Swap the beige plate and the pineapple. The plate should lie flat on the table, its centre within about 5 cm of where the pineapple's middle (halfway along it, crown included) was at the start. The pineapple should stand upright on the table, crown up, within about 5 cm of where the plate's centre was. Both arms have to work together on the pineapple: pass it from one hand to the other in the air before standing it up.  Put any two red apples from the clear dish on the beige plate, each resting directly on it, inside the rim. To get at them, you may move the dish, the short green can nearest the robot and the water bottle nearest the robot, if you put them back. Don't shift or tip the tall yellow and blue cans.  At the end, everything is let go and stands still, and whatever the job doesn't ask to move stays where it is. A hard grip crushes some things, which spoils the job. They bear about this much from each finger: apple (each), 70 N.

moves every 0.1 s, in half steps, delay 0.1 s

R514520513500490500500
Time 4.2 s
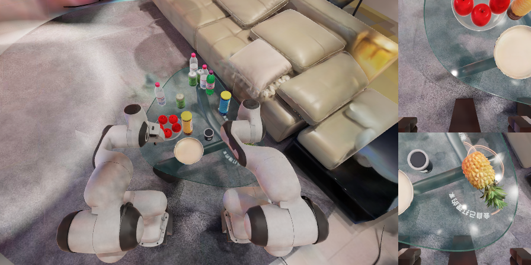C560 R556740383502600499600498504079e561654269 L432744376499600495600501502077e436654264

R526538525500480500500
R541560539499468502500
R551578546497462501500
R552582544496462500500
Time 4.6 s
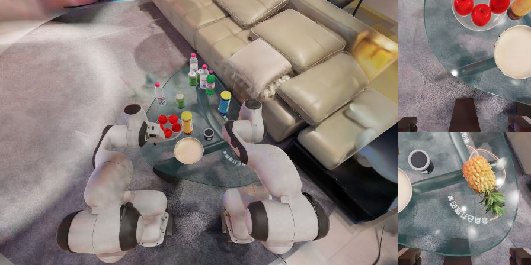C560 R559744386502600501599498513078e561652272 L432744376499600495600501502077e436654264

R551584546496460500500
R550584550496460500500
R548576549498460499500
R548576553498460499500
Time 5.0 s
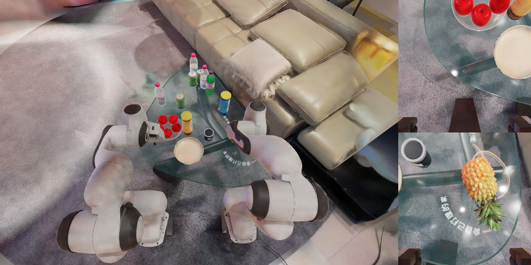C560 R567755391500600501595499531078e563649285 L432744376499600495600501502077e436654264

R547574555498460499500
R545572554496462498500
R531556543496472498500
R524550538496474498500
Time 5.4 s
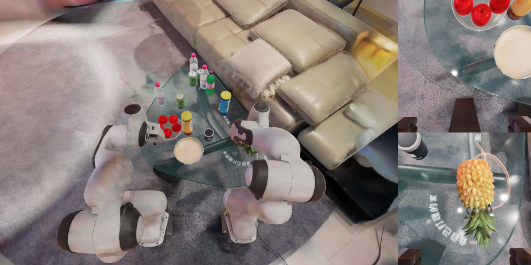C560 R573763397500600501589500546078e564647297 L432744376499600495600501502077e436654264

R519542535498476499500
R517538534500478500500
R514536531499480502500
R511534527499484502500
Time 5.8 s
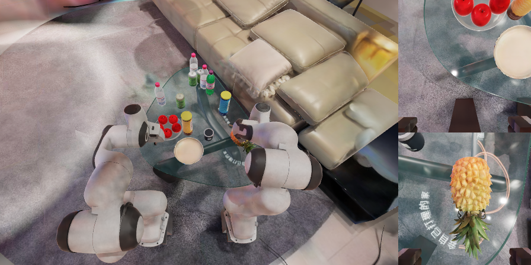C560 R578769401501600501583499556078e564648307 L432744376499600495600501502077e436654264

R505528522499488502500
R502524519499490502500
R502522519499490502500
R502522519499490502500
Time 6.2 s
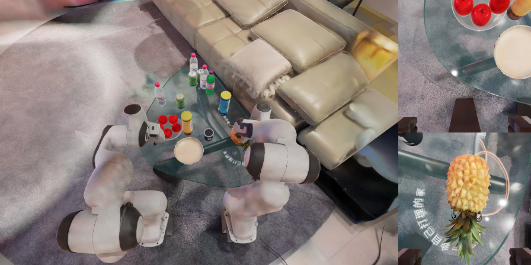C560 R580772403501600500579499561078e564648311 L432744376499600495600501502077e436654264

R504524520500490504500
R502524519500492504500
R499520515499494502500
R498516514
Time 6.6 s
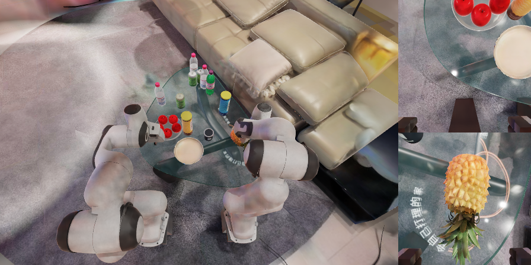C560 R581773404501600500577499564078e564648314 L432744376499600495600501502077e436654264

R495512511
R495510511
R496510509
R496510509
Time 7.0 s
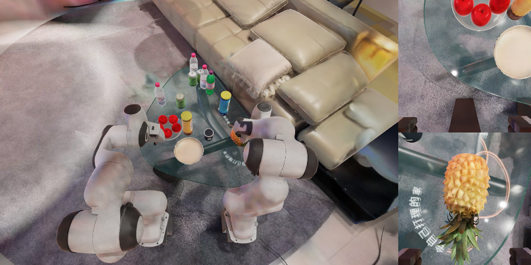C560 R581774404501600500577499564078e564649315 L432744376499600495600501502077e436654264

R497510507
R497508505
R498504504
hold
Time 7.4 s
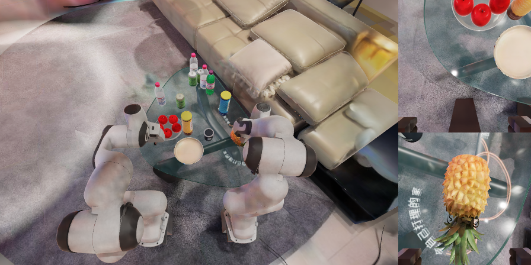C560 R580775405501600500576500565078e564649317 L432744376499600495600501502077e436654264

hold
hold
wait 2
R499522497
R501548498501502503500
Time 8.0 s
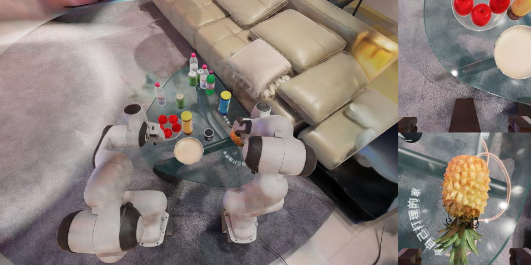C560 R580775406500600500576500565078e564649318 L432744376499600495600501502077e436654264

R500574496
R501594494
R499594493
R498588495
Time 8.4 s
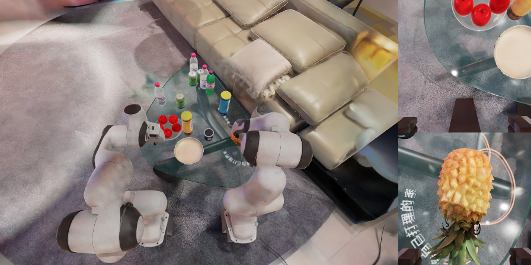C560 R581784406499600501577500564078e563651325 L432744376499600495600501502077e436654264

R497580496
R496572500
R497552501
R498546504
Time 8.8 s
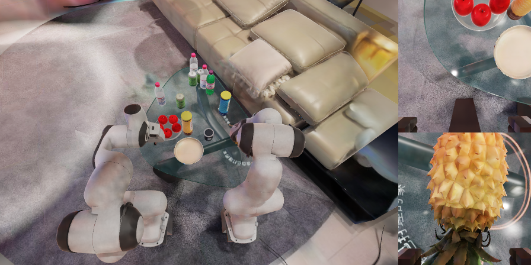C560 R581794405499600500577500564078e562655335 L432744376499600495600501502077e436654264

R500538504
R502536505
R502532505
R500526504
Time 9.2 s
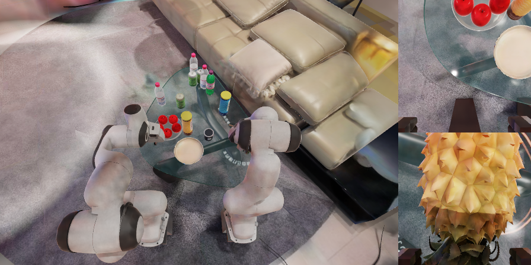C560 R580800405500600500577500564078e561658341 L432744376499600495600501502077e436654264

R500524504
R500522504
R501522503
R501524503
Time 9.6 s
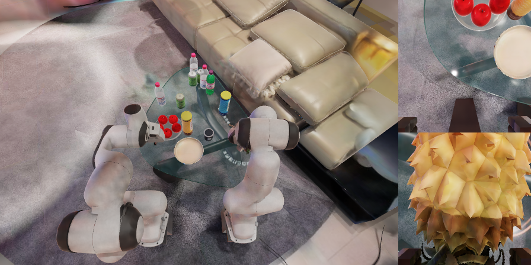C560 R580804405500600500577500564078e562660344 L432744376499600495600501502077e436654264

R499518502
R498514504
R498508504
R498504504500500500491
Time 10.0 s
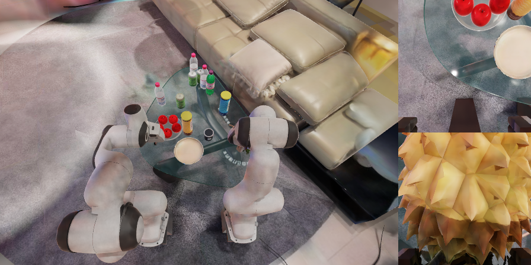C560 R581806405500600500577500564078e562661346 L432744376499600495600501502077e436654264

R498504504500502500491
R498504504500502500483
R499504502500502500483
R499502502500502500483
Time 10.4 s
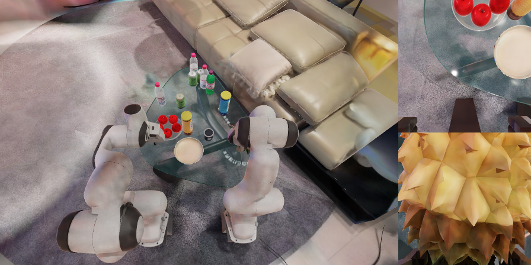C560 R580806405500600500576500564054e562661346 L432744376499600495600501502077e436654264

R500502500500502500483
R500502500500502500483
R500502500500500500483
R498500499500500500491
